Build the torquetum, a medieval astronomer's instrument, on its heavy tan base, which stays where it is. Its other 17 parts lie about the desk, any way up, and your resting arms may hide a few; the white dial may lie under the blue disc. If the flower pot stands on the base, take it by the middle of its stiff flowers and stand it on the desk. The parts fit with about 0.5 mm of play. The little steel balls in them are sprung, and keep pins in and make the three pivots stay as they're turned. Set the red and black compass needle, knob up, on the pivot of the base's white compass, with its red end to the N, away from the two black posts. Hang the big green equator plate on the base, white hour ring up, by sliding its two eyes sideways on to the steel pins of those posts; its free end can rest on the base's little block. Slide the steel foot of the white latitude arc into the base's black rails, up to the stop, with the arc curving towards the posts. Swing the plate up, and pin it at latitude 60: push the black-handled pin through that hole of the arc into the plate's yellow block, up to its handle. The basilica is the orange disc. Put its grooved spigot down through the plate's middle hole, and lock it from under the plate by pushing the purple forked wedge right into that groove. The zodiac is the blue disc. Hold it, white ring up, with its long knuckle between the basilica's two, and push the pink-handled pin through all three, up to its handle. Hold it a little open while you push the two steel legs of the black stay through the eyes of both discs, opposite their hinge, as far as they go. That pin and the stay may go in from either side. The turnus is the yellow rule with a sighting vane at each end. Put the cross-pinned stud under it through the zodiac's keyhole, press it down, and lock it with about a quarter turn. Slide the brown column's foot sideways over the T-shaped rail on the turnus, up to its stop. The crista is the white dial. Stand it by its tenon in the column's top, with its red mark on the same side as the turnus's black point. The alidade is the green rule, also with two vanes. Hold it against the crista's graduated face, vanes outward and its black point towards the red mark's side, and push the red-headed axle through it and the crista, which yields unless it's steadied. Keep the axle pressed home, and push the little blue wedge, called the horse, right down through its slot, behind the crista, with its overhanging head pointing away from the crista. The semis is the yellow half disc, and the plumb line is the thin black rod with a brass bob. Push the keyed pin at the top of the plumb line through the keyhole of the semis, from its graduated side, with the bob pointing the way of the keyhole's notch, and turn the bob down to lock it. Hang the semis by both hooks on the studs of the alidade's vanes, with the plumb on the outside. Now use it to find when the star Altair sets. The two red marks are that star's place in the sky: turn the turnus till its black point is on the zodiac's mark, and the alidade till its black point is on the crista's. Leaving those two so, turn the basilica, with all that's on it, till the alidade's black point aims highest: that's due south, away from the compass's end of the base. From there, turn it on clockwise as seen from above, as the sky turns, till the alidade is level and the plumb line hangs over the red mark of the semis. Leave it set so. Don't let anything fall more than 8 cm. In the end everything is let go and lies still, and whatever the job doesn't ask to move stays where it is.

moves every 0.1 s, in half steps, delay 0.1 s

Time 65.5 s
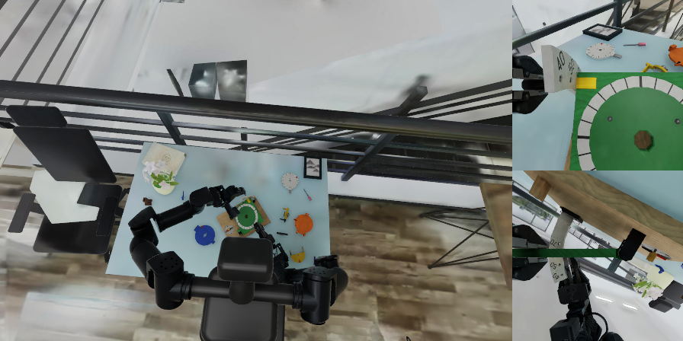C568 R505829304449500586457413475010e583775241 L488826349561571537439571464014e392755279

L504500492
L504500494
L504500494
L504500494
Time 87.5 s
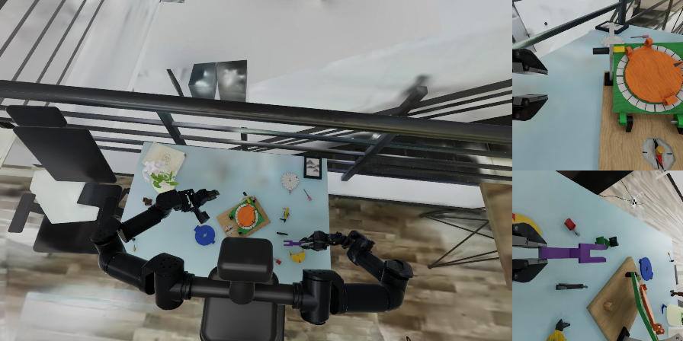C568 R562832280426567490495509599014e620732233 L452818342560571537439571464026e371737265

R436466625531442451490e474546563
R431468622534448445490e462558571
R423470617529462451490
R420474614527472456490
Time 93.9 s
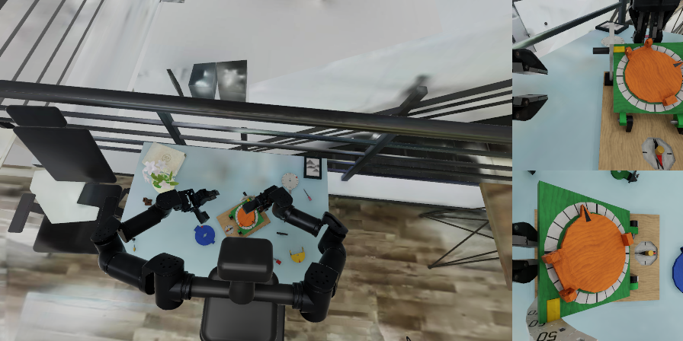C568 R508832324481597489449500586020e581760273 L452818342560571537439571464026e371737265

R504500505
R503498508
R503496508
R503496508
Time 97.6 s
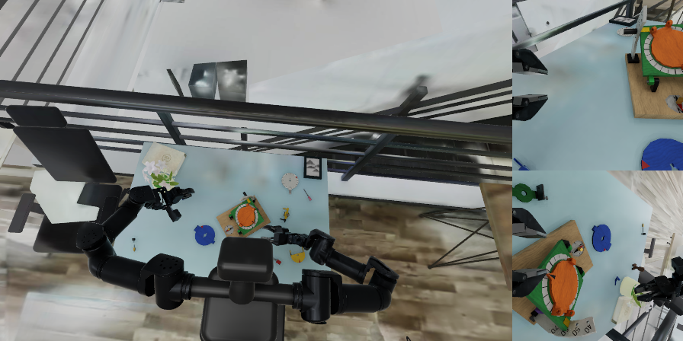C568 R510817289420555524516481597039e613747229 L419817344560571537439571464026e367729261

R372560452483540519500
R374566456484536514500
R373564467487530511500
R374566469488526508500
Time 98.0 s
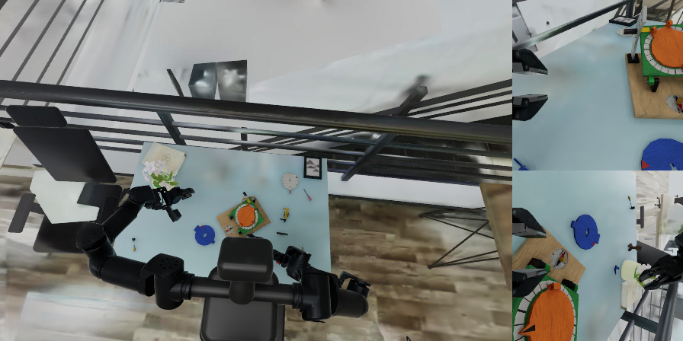C568 R489828282423549541542491590040e599765220 L419817344560571537439571464026e367729261

R375566477489522506500
R376566479489518504500
R391556486492512503500
R407546489494508502500
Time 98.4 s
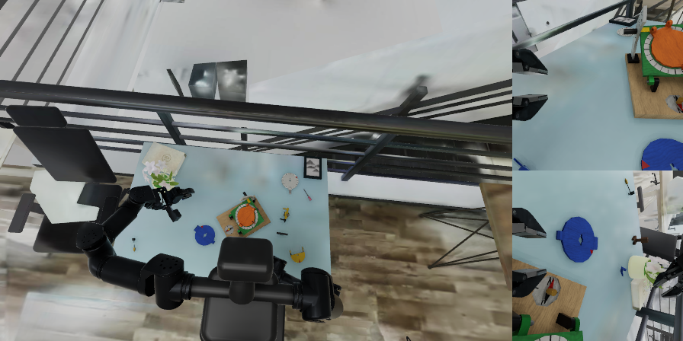C568 R464843278429550550557499582040e573779215 L419817344560571537439571464026e367729261

R437534495496506501500
R453522498
R476512498
R490504497
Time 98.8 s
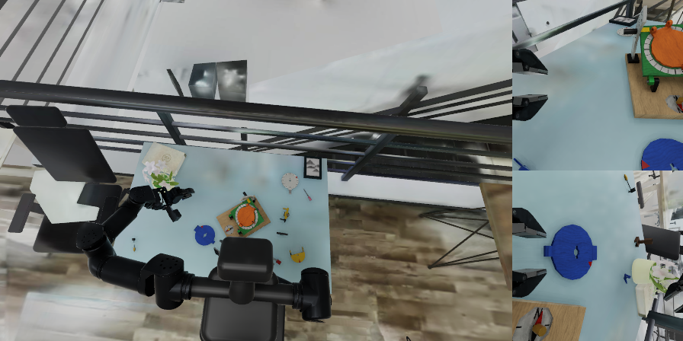C568 R452849278431550552560501580040e560783216 L419817344560571537439571464026e367729261

hold
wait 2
R489508506
R478514514
R469518522
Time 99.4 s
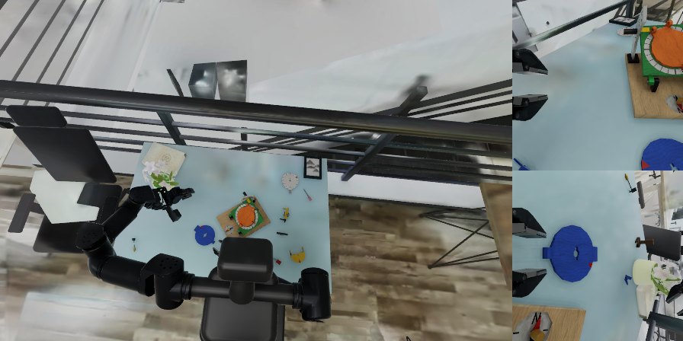C568 R450850278431550552560501580040e558783217 L419817344560571537439571464026e367729261

R468520522
R473516518
R479512514
R487506507500500500460e493502522
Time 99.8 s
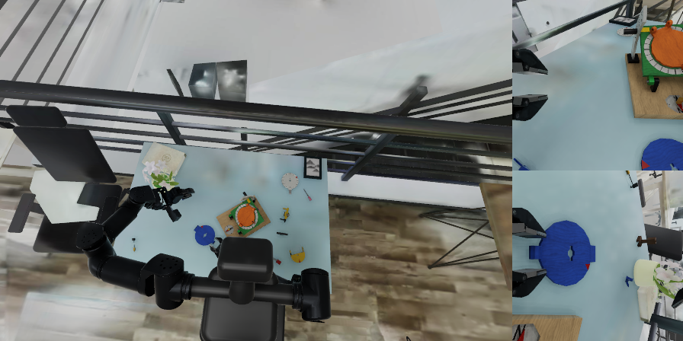C568 R445854282431550552560501580040e552784221 L419817344560571537439571464026e367729261

R494502502500500500460e502502516
R498498501502498499472
R502502499499500498483
R501502497499500498483
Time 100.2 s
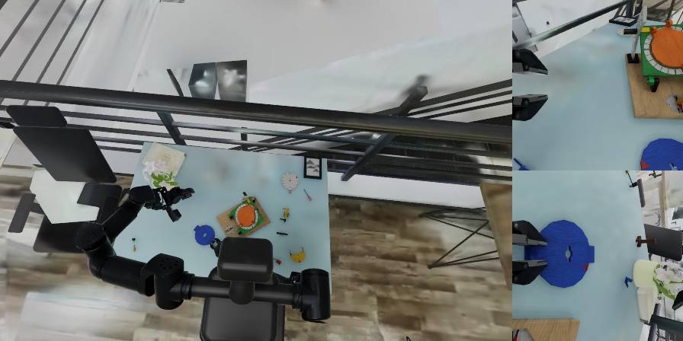C568 R444854283431550552560501580018e551784223 L419817344560571537439571464026e367729261

R500500500500500500482
hold
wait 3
R502486499 L516496490494494494500
R502474499 L533492480486488490500
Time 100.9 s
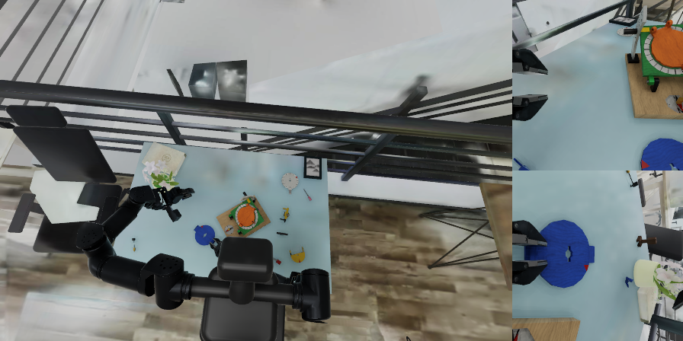C568 R444854283431550552560500580018e552784223 L419817344561570537440571463026e366729261

R510450499497502510490 L554492461467476480500
R520438497493502517490 L569490450454464472500
R547422502483506540490 L568494446442464470500
R568410505474508563490 L564496447435466468500
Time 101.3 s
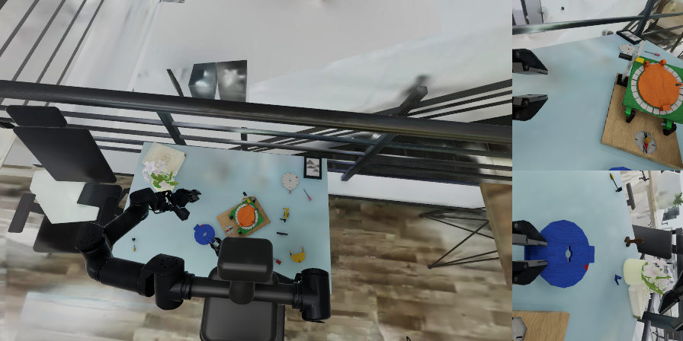C568 R446843283426544550560511579018e558783220 L431814338565569532462566435026e366728259

R582422511472510570490e575480465 L555496459434468469500
R581434512472512570490 L555496459431474467500
R575444514469512568490 L550494463431478467500
R573448514470510570490 L547494466428480466500
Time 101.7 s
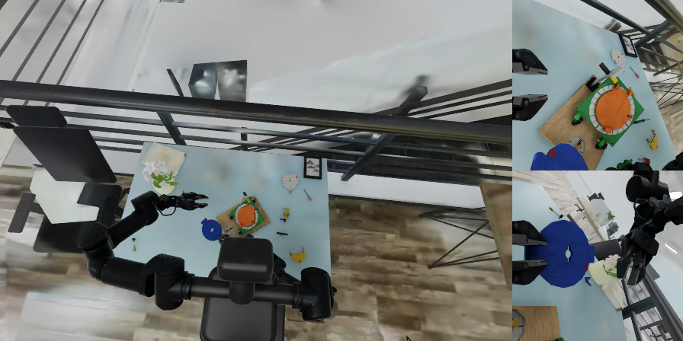C568 R458826285414516549550550570018e569780215 L441812330574565518490537408026e366730259

R569450516470510570490 L544496467428484466500
R567454516470510570490 L542496470430486464500
R564452518471510572490 L543494472431488461495
R560452519469510573490 L541496473431488461495
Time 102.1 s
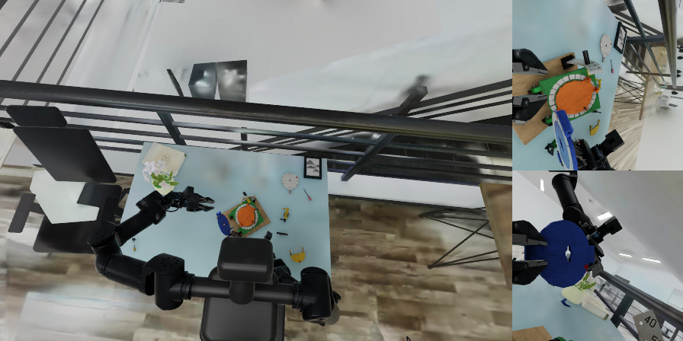C568 R474813289420478556512586550018e571779210 L451809323590544496506480402026e370737263

R556450520469510573490e480498475 L539496473432490458495
R557450522471510572490e480498475 L539496473433492454500e535560502
R558448526471512572490 L539496473434490451500e540566498
R556448525472510571490 L540494475436488451500
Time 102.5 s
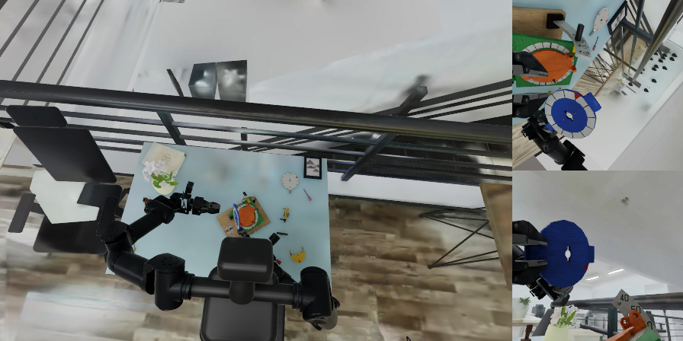C568 R486803293443455569467589530018e568778206 L460806318599509489497435424021e376747265

R544450522477508561490 L539496473439490448500
R535454521480506550490 L542494474441488447500
R525462517488504536490 L545496471441486447500
R515470512492504524490 L545496467440486445500
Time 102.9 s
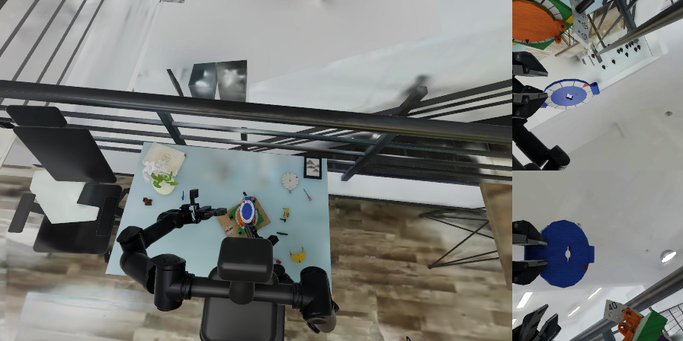C568 R494795298465449579436574520018e566778203 L467804315596473500476415453021e383757264

R506484506496502512490 L549496465444482444500
R500492500 L551496465446480445500
R502500499 L550496463453480453500
L549494463462482458500e545546437
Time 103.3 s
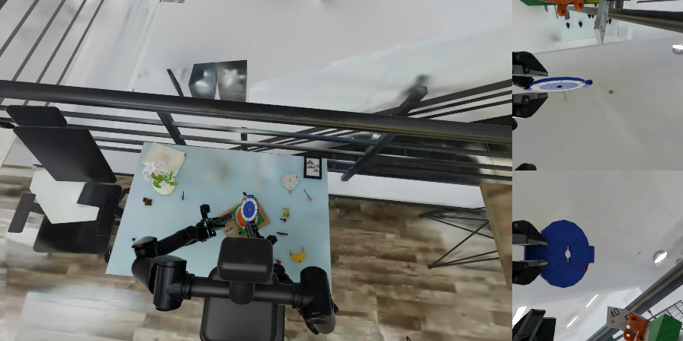C568 R496791299472449581429568518018e566778202 L477801309574441532443419484021e394769256

L539494471475486471500e537534449
L529496479482490481500
L514498491491494493500
L505500496
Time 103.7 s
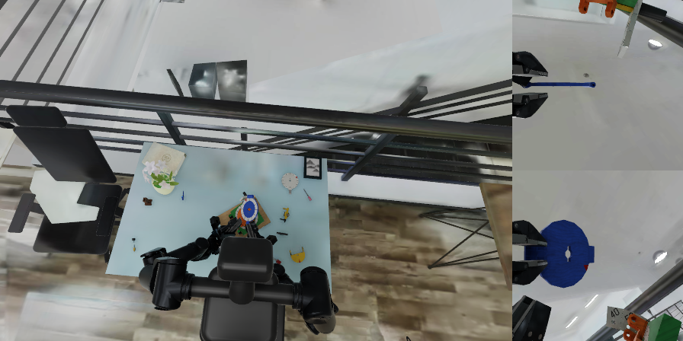C568 R496791299472449581429568518018e566778202 L484800304560436548430429492021e400775247

hold
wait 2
L508490510
L517478517
L525468521
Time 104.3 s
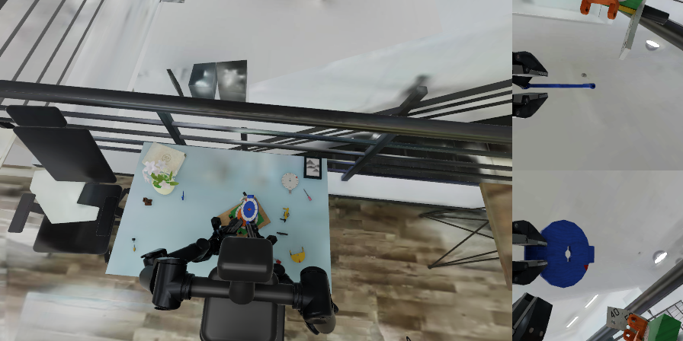C568 R496791299472449581429568518018e566778202 L485799304559436549430429492021e400776247

L526466525
L522472520
L518478515
L510488509500500500478
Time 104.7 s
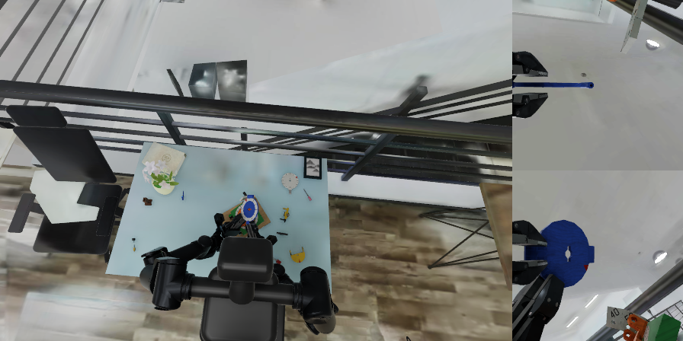C568 R496791299472449581429568518018e566778202 L490794308559436549430429492021e401776248

L504494505502500499478
L501498502502500499488
L501498502500500500494
L501498502500500500494
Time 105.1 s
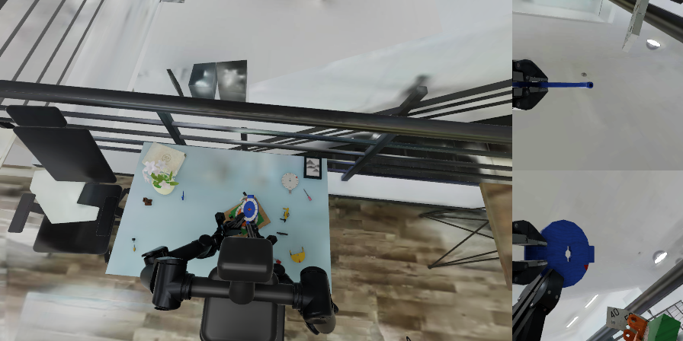C568 R496791299472449581429568518018e566778202 L491793309559436549430429492006e401776248

L501498502500500500494
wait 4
R498500501500500500514
R498500501500500500510
R498500501500500500509
hold
hold
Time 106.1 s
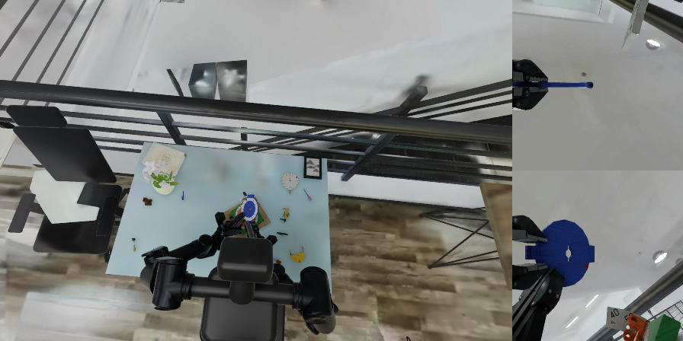C568 R496791299472449581429568518027e566778202 L491793309559436549430429492006e401776248

hold
R504506488
R508514476
R511522466 L485516499502508506494
R511524466 L471530497504516511494
R511524466 L444548499511534530494
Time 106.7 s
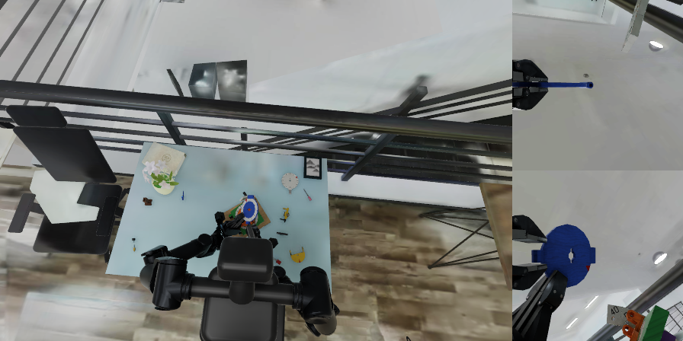C568 R498793295472448581429567519027e566777201 L489794309562437546431428494006e400774250

R510522469 L431558497514550544494
R506514481 L422562509515548554494
R501506491 L437558508514542557494
L465556508509528548494
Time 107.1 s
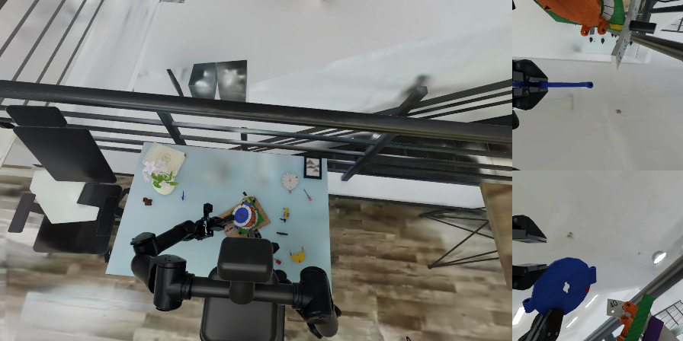C568 R499796291472449581429568519027e568776200 L477806307589458517457410506006e392766261

L484552514505518538494
L503540508501510521494
L510528509501504508494
L516526503
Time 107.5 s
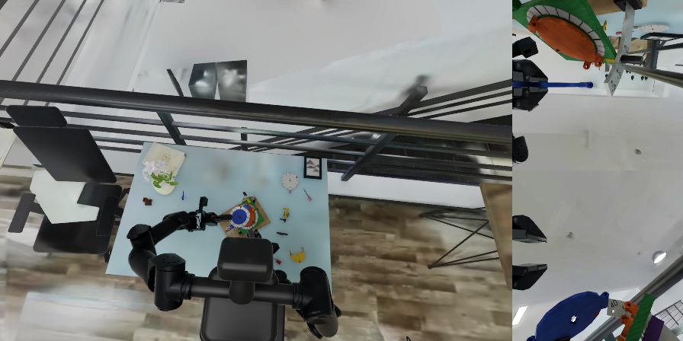C568 R499796290472449581429568518027e568776199 L474816310598480505479402506006e391762268

L514524503
L508514504
L504504501
hold
